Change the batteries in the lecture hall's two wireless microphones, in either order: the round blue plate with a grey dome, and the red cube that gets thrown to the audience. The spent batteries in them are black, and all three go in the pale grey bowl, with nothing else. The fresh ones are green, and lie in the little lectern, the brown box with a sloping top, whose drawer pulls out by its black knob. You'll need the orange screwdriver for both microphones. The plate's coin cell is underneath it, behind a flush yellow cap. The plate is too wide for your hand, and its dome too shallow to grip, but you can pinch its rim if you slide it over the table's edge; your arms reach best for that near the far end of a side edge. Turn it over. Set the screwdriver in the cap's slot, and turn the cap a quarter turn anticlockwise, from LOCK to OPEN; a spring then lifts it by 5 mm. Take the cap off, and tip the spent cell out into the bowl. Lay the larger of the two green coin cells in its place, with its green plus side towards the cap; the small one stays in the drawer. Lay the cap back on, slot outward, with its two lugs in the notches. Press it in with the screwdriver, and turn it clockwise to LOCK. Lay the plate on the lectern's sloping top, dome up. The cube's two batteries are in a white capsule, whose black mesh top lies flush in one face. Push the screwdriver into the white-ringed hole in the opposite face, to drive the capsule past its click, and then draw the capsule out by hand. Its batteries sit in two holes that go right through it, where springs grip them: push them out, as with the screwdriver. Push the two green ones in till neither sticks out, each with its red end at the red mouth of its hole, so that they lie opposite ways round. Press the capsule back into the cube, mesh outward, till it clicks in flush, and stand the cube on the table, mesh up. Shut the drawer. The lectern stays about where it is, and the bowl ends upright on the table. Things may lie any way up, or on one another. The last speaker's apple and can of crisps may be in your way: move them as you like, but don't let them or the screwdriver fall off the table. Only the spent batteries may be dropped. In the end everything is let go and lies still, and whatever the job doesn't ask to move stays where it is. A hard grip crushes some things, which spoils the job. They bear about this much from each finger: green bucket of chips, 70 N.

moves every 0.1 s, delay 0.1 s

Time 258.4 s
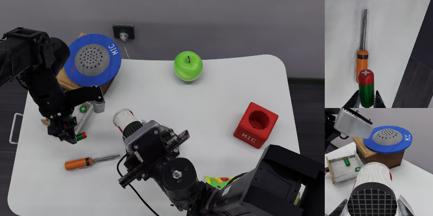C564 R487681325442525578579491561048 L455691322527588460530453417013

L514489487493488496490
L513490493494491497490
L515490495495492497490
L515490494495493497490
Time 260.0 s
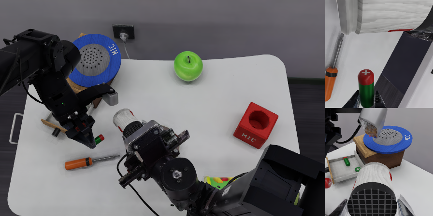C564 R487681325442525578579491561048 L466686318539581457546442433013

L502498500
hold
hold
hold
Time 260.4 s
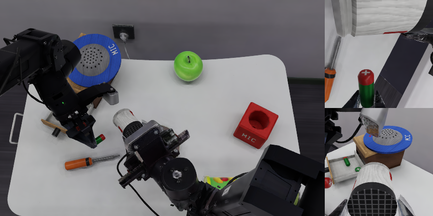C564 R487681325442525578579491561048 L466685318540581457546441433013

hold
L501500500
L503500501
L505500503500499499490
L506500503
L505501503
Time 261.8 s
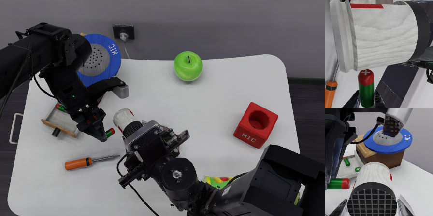C564 R487681325442525578579491561048 L472685322541580457545441433013

L505500503
L505500503
L506499504
L505499504
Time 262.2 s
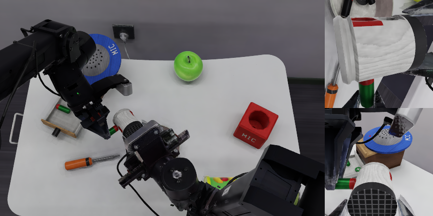C564 R487681325442525578579491561048 L474684324541580457545441433013

L505500503
L506500504
L506499504
L505499504
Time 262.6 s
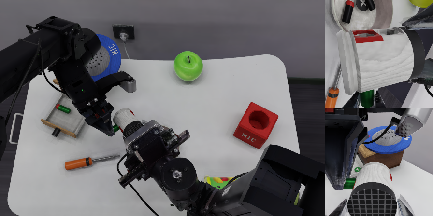C564 R487680325442525578579491561048 L476684325541580457545441433013

L505499504
L505499504
L505500503
L504500502
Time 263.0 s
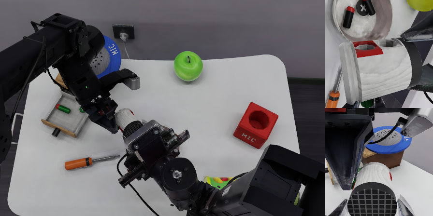C564 R487680325443525578579491561048 L477684327541580457545441433013

L503500502
L503500502
R498500499 L502500502
L502500502
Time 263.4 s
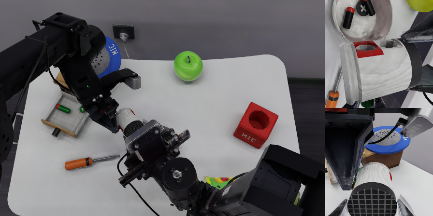C564 R487680325443525578579491560048 L478684327541580456546441434013

L502500501
L502500501
L502500502
L502500502
L502500501
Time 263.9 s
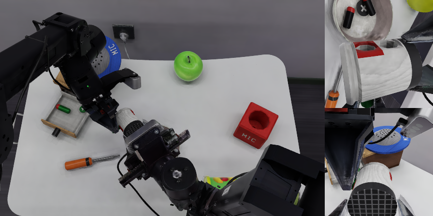C564 R487680325443525578579491560048 L478684327541580456546441434013

L502500501
L502499501
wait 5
L500500500
hold
hold
hold
L500500500500500500514
L500500500500500500508
hold
hold
hold
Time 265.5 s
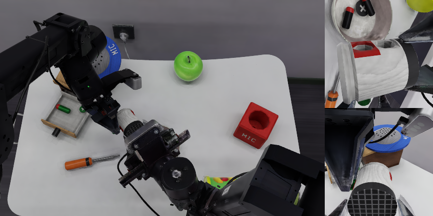C564 R487681325443526578579491560048 L478684327541580456546440434021

hold
L497501499
L495501497
L492501495
R501498501 L490501494501499499500
R503498502 L490501494
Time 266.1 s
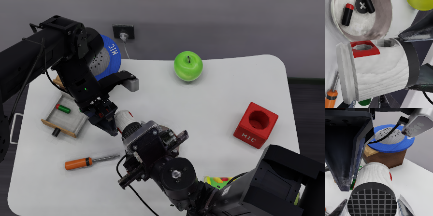C564 R486681324441526576577492563048 L476684325542580457546440434021

R505499504501503500490 L492501496
R506501505501503500490 L492501495502497498500
R506501504500503499490 L491501493504494494500
R507503504500504498490 L492500495505491492500
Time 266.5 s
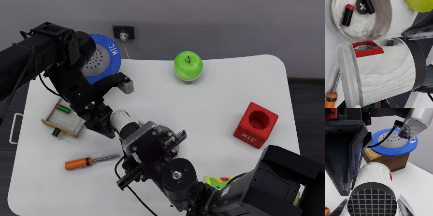C564 R485680324439524576576493564048 L475685324548579462544441433021

R508504504500504498490 L493502497506490491500
R505502503500503499490 L494502497506489491500
R503502502 L495502498506489490500
R501501501 L496502499506489490500
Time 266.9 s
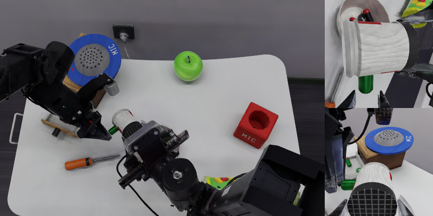C564 R487680324441524577578492562048 L474684323564574477544441432021

L496502499506489490500
L496502499504491493500
L496502499502494496500
L496503498500496500500
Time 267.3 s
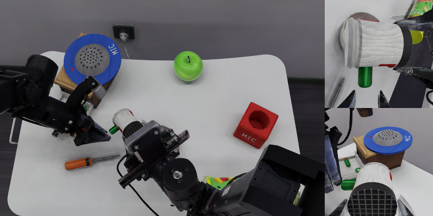C564 R487680325442524578578491561048 L473684323575565492543441432021

L496504497498498502500
L496504497497499503478
L496504496497499503478
L496505496497499503493
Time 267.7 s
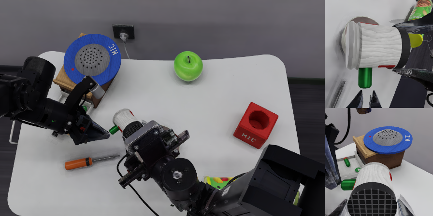C564 R487680325442525578578491561048 L474684324576564494544442432000

L496504497497499503500
L497504498498499502500
L498503499
L499502500
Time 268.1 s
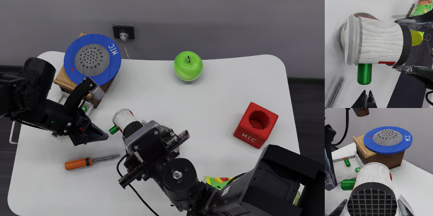C564 R487680325442525578578491561048 L473684323576565493545441433000

hold
hold
hold
L501501501
L502501502
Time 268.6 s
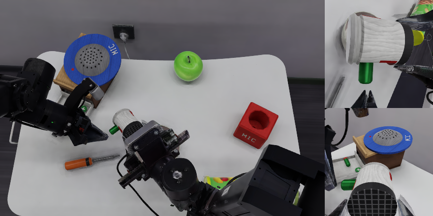C564 R487680325442525578578491561048 L473685323575565493545441433000

L505500505500500501500
L508499508
L511498508
L511498508
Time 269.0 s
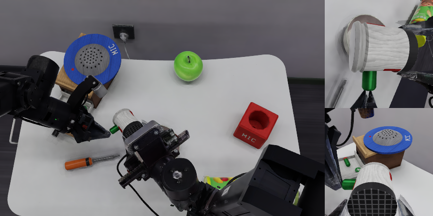C564 R487680325443525578579491561048 L475685325575566493546441434000

L511497508
R497500498 L511497508
R495499497499497501490 L511496508
R494499495499496501490 L512494508
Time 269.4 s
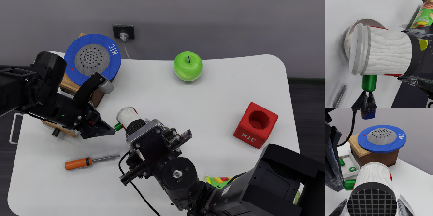C564 R489681326445525580581490558048 L477686327573568492548441435000

R493498495500496501490 L511493508502500497500
R493498495500496501490 L510493508503500497500
R500498500 L507495505502500497500
R500498500 L507495505503501497500
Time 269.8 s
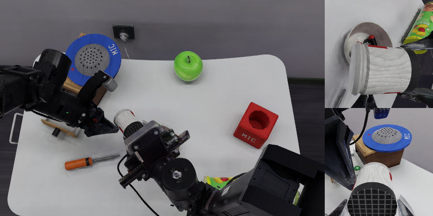C564 R487681325443526578579491561048 L478686328573568493549441436000

R499498500 L507495505503501497500
R499498500 L506495505503501497500
R499498500 L502495502503501497500
R499498500 L498496498503501497500
R499498500 L492497494503501497500
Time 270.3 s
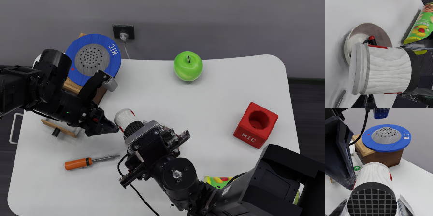C564 R487681325442525577578491562048 L478686327574567493548440436000

L489498492502501498500
R504500503 L489498493
R506501505500504500490 L490499493
R507502505500505499490 L492499492
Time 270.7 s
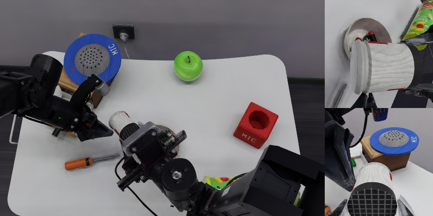C564 R485680323439525575576492564048 L475686325575566494547441434000

R507502505500504499490 L495499493
R505502503 L495498493
R503502501 L494498492
R501502500 L493498492
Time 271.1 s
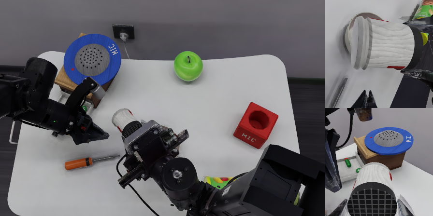C564 R487680325442524577578491562048 L472686323574566494547442434000

R501502500 L494499493
L497498495
L499498496
L500498496
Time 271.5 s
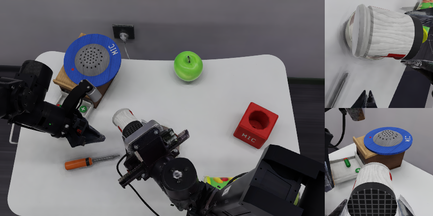C564 R487680325442524578578491562048 L471686322574567494547442434000

L500498496
L500497497
L500497497
L500498498
hold
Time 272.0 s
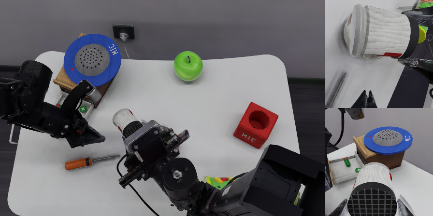C564 R487680325442525578578491562048 L471686322575566494546441434000

hold
hold
hold
L498501502502502502514
L495502504504504503506
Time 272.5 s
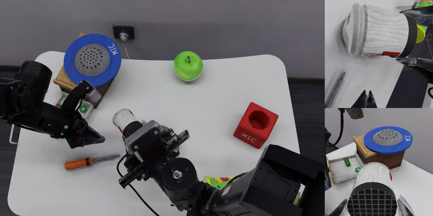C564 R487680325442525578578491562048 L471685322575566493546441433004

L489505509507509507500
L484510511509512510500
L482511511511514512505
L481511511511514512506
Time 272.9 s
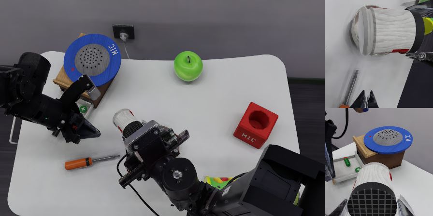C564 R487680325442525578578491562048 L468686325569572492542451423003

L481510512512514512506
L481511511511515512500
L481511512511515512500
L481511512511514512500
